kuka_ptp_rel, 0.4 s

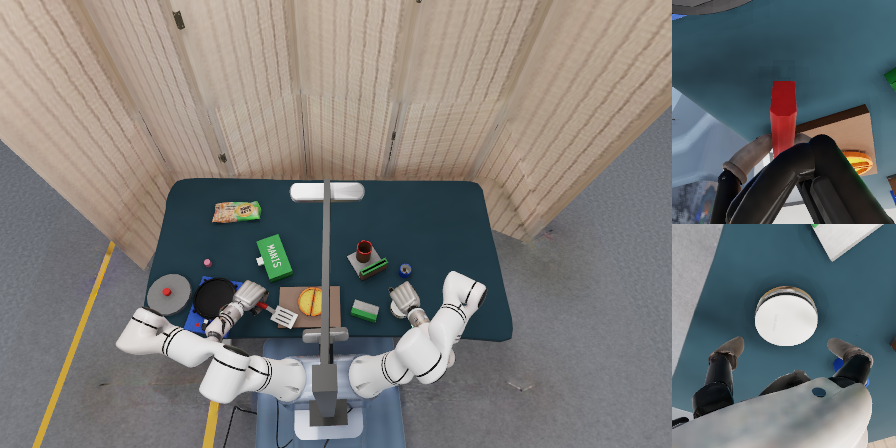R joints 47 -83 -36 -121 -53 101 -60, 264 -285 62, 14 -26 -96, 86 50 -1, 86, tips 13 77 140, 5 152 151, -8 78 94, -25 81 77, -43 76 77. L joints -29 -70 7 -107 78 58 33, 282 231 56, -20 -45 -87, 89 -46 4, 17, tips 18 96 114, 44 112 140, 34 76 79, 51 74 70, 61 80 51. Camera -149 -3 1396, 49 -3 -87, -5 -100 1

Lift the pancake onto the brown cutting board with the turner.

R: GRIP(92.0)
L: PTP_REL {A1 1.79, A2 -3.52, A3 0.51, A4 4.86, A5 2.19, A6 0.69, A7 -3.45}
L: GRIP(0.0)
